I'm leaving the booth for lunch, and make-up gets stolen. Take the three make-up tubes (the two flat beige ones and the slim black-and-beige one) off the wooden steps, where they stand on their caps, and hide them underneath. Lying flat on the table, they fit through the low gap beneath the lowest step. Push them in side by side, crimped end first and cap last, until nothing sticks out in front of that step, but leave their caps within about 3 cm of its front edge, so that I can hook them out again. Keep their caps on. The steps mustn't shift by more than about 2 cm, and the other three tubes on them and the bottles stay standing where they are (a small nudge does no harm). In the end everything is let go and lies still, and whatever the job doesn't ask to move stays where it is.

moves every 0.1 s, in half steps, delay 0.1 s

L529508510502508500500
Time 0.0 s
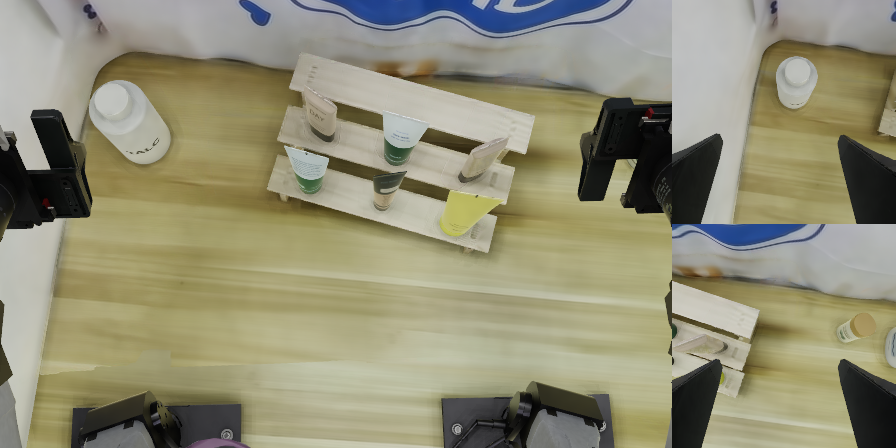C578 R568654300498557582600501502087 L429652296498555583600501502087

L556514519504516500500
L562514521506516499500
L562510521508514499500
L566508521510514499500
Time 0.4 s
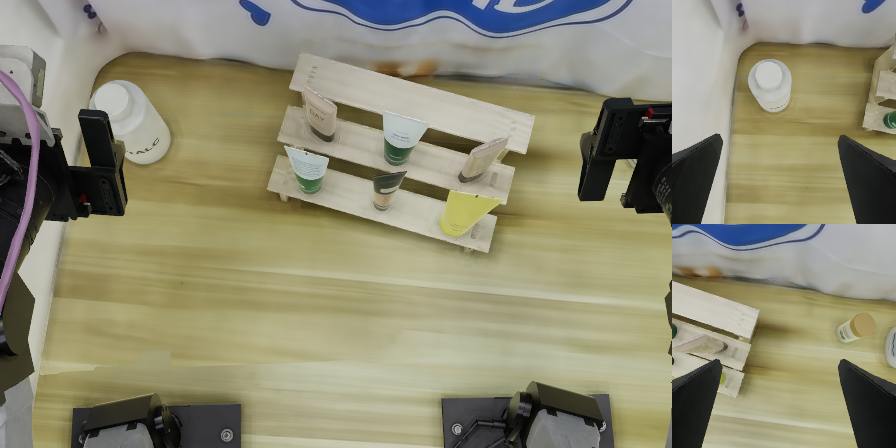C578 R568654300498557582600501502087 L440656300509555583599500489087

L560508519508514499500
L560512519508512499494
L562512523508514497494
L558512521506512498500
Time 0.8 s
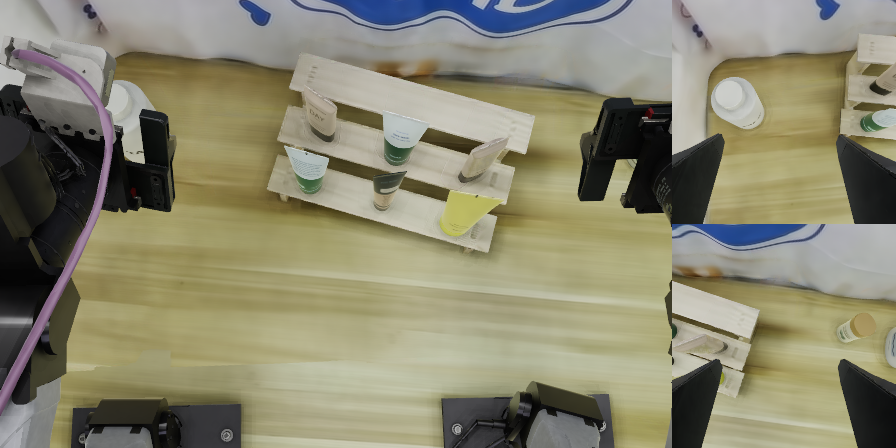C578 R568654300498557582600501502087 L452659303519551584597501477081

L560514523506514498500
L566516526506516498500
L562518525504514498500
L562520525504514498495
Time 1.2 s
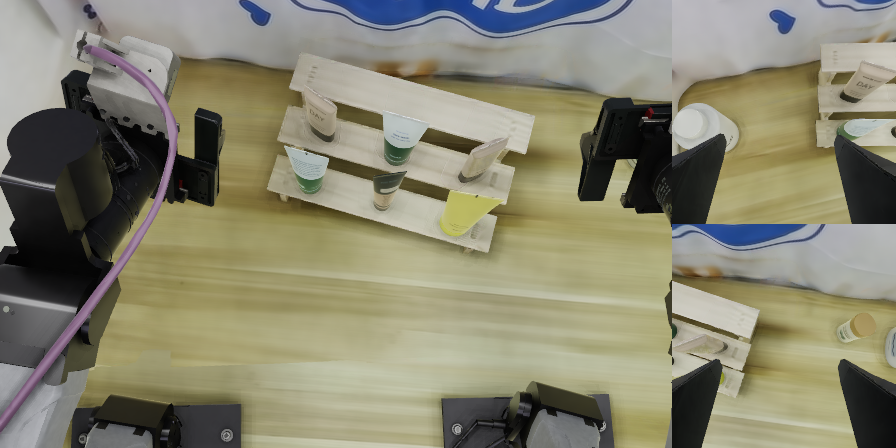C578 R568654300498557582600501502087 L464662307530548582594501466081

L566518526506516498495
L562516523506514498500
L564520525504516498500
L564518525504516496500
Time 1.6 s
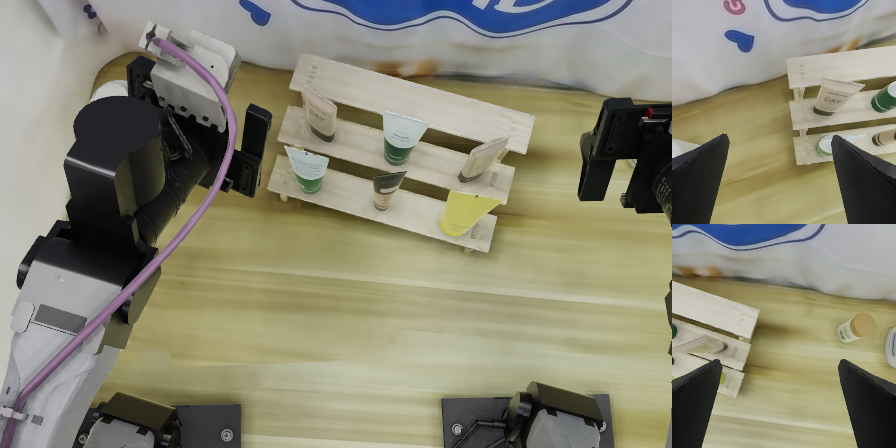C578 R568654300498557582600501502087 L476665311539545580590501456077

L562518523504516496500
L541514513502510498500
L537508509502510498500
L535504511504510496500
